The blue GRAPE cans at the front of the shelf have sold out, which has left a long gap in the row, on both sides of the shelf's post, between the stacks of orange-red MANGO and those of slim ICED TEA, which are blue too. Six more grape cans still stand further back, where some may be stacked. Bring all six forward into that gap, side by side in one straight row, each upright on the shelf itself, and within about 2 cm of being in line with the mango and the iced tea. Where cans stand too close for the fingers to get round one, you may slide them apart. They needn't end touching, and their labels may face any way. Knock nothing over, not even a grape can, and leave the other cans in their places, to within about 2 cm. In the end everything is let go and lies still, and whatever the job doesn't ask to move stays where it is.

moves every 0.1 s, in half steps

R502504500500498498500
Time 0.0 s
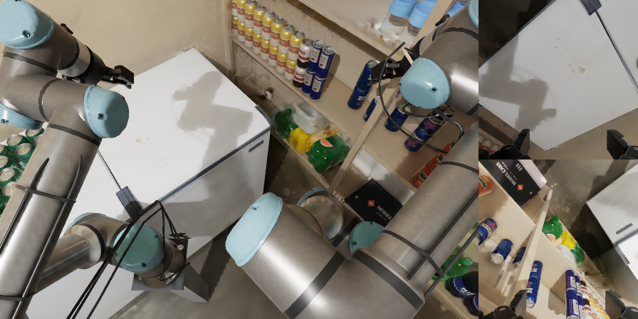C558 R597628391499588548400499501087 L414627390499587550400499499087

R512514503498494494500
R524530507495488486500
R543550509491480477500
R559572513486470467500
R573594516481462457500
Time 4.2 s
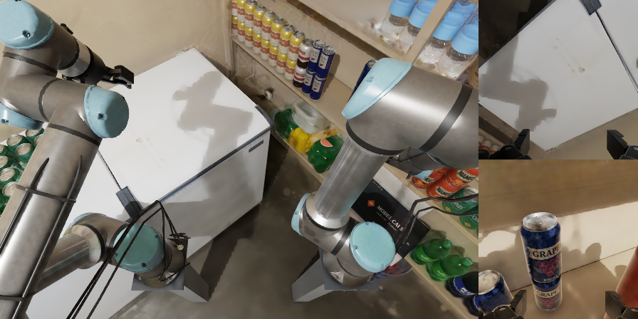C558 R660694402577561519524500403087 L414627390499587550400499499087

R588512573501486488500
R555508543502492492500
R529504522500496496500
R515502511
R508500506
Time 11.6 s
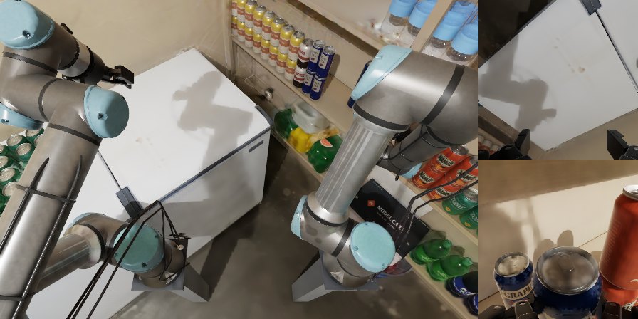C558 R662710394582557495495500400062 L414627390499587550400499499087

R507542476500524500490
R507542476500524500490
R505534480500520500490
R507532482498518500490
R507528484498518500490
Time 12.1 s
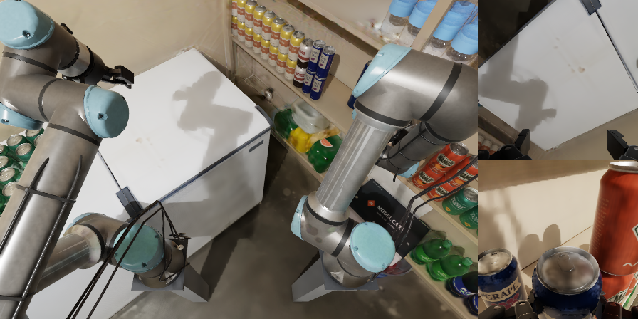C558 R663715391581557487484500401062 L414627390499587550400499499087

R509528483498518500490
R509528485500516500490
R509526485500516500490
R509524485500514500490
R509522485500514500490
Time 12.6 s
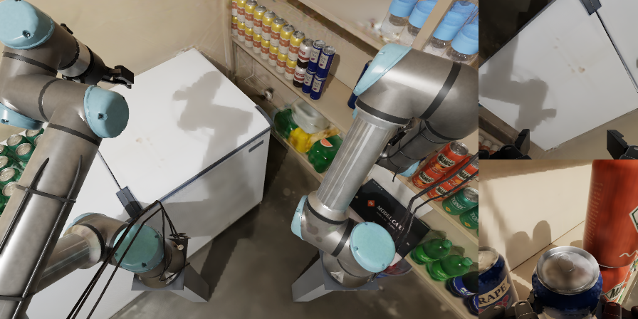C558 R664719389580557479475500403062 L414627390499587550400499499087

R507520488500512500490
R507518490498512500490
R505516490498510500490
R506516492498508500490
R504516494500506500490
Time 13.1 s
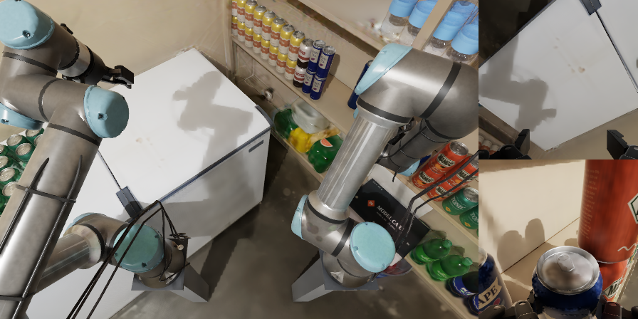C558 R665721387578557475470500405062 L414627390499587550400499499087

R504514494
R502514496
R502512496
R502512496500502500490
R502510498
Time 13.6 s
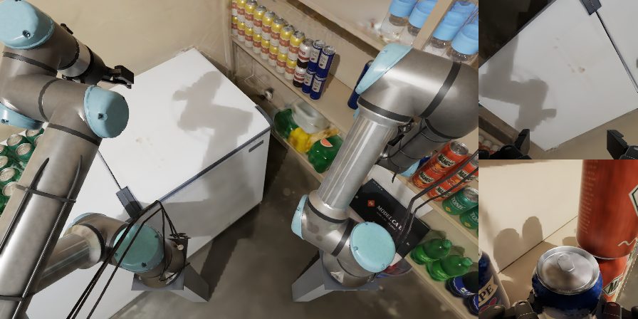C558 R666723387578557474468500405062 L414627390499587550400499499087

R502510498
R502508498
R500508498
R500508498
R500510498498502500490
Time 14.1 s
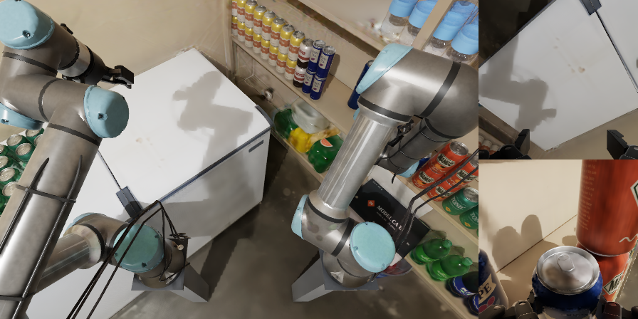C558 R666724387578557474468500405062 L414627390499587550400499499087

R500510498
R500508498
R500508498
R500506498
R500506500500500500514
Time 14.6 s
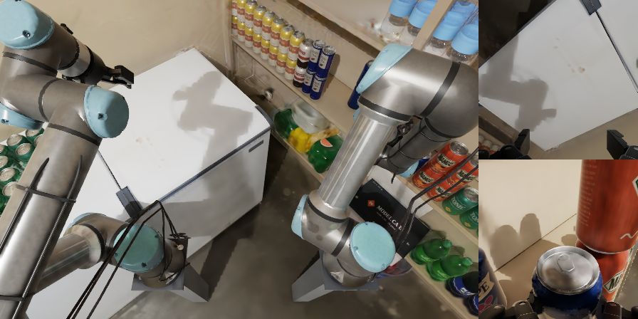C558 R666725386578557473467500406062 L414627390499587550400499499087

R498504500500500500509
R500502500500500500509
R500500500500500500509
R500498500500500500507
hold
